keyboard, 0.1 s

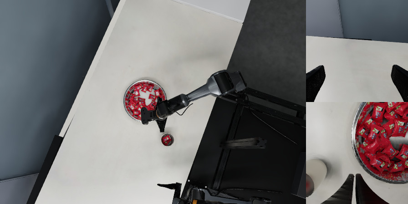R 36 1341 159, -8 100 -4, -6 4 100, 3. L 25 1124 -192, -90 37 21, 23 1 97, 100. Camera 1463, 0 98 17, 100 0 0

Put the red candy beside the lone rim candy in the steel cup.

R> a6 f7 w6 e5 l1 z13
